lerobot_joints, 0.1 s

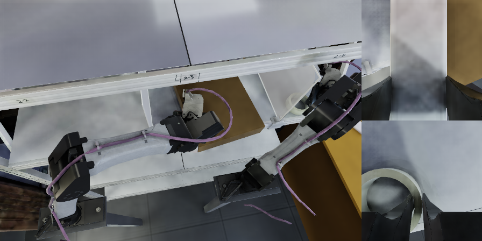R joints -60 116 73 -16 -29 -37, 277 -673 28, 64 -16 -75, -27 -96 -2, 13. L joints -75 119 98 -43 -36 -51, 197 -131 112, 65 -19 -73, -27 -96 1, 62. Camera -98 -46 808, 44 -8 -90, -18 -98 0
{"right_j1.pos": -60.4, "right_j2.pos": 115.6, "right_j3.pos": 73.1, "right_j4.pos": -16.2, "right_j5.pos": -28.5, "right_j6.pos": -36.6, "right_grip.pos": 15, "left_j1.pos": -75.2, "left_j2.pos": 118.9, "left_j3.pos": 97.7, "left_j4.pos": -43.0, "left_j5.pos": -35.8, "left_j6.pos": -51.2, "left_grip.pos": 71}

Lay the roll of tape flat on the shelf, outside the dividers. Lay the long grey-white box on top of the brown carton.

{"right_j1.pos": -60.0, "right_j2.pos": 116.8, "right_j3.pos": 74.3, "right_j4.pos": -15.1, "right_j5.pos": -27.7, "right_j6.pos": -35.2, "right_grip.pos": 0, "left_j1.pos": -72.2, "left_j2.pos": 124.4, "left_j3.pos": 107.2, "left_j4.pos": -41.3, "left_j5.pos": -43.3, "left_j6.pos": -48.4, "left_grip.pos": 25}
